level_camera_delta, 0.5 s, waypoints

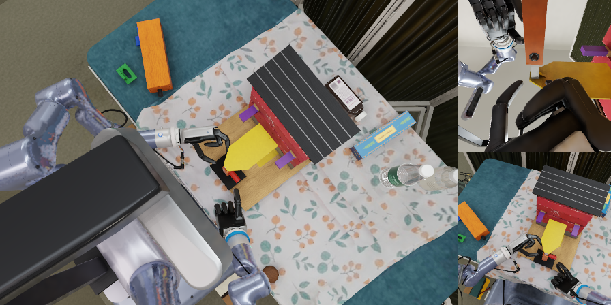R 19 1007 46, 28 -2 96, -7 100 4, 32, tips -36 67 129, -36 121 135, -33 84 80, -50 84 71, -68 90 65. L -23 971 138, 53 -45 -72, 81 0 59, 32, tips 46 63 130, 50 118 136, 39 83 80, 54 85 69, 70 91 59. Camera 1108, 0 99 16, 100 0 0

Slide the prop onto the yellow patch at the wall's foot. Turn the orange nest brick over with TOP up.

R473528512525538555512t500498500i500502501 L421517615550510522566t500473500i498525504
